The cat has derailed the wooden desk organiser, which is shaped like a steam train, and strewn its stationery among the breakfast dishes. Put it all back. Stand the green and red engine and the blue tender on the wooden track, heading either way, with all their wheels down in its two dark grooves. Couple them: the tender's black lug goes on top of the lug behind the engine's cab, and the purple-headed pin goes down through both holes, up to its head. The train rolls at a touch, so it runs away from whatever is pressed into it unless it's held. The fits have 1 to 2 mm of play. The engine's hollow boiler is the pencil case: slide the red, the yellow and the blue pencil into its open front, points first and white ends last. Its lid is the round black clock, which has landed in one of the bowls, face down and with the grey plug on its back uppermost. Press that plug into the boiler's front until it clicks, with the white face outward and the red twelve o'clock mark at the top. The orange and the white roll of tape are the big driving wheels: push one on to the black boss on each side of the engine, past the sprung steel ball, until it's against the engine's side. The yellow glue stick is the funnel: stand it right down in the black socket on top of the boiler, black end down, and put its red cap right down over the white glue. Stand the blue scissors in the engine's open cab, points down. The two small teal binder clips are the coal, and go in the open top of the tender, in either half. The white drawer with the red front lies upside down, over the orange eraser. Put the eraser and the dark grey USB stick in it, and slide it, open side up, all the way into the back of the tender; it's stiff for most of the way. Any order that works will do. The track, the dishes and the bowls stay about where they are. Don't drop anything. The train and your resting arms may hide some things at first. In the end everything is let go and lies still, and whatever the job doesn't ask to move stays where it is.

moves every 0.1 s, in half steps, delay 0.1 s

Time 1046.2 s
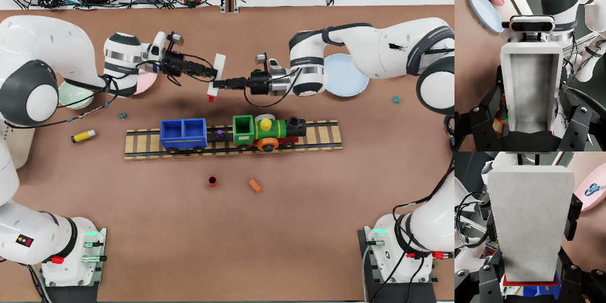C569 R484711391400500497499587550061e614626338 L491709398597514481503414450080e392617329

hold
L500500498498500500460
L500498498498500500460
L500498498498500500460
L498500498498500502460
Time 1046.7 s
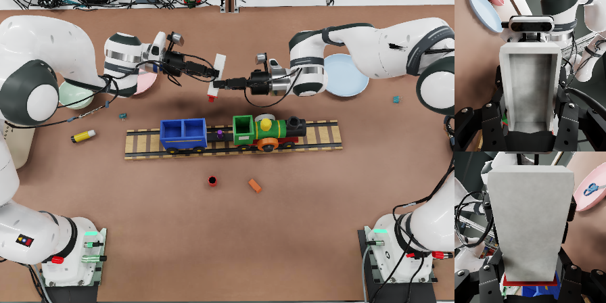C569 R485712391400501497499587550061e614626338 L491709398597514481502413450061e392618329

R498496498 L498500498498500502460
R498496498 L498500498498500502460
R498496498
R498498498
R498498498
R498496498
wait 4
